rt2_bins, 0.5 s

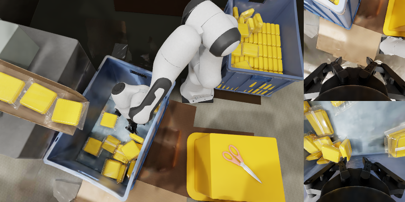R 327 -104 128, -23 34 -91, -58 -80 -15, 55. L 331 387 311, 0 0 -100, -100 1 0, 85. Camera 258 96 1152, 0 -33 -94, -100 0 0

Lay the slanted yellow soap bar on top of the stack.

0 131 150 128 159 104 157 89 128 128 128 128 128 128 0
